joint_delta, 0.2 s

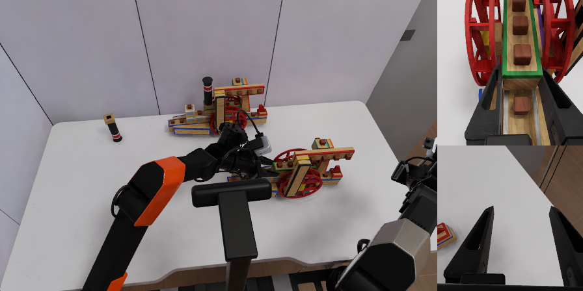R joints -53 60 -49 21 18 -7, 196 -492 199, 70 -47 -54, -56 -83 -2, 52. L joints -51 130 -97 -3 -35 22, 296 -172 101, -1 -90 -44, -100 1 1, 31. Camera -175 45 830, 62 -7 -78, -11 -99 0

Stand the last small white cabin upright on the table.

L506496561409486477469
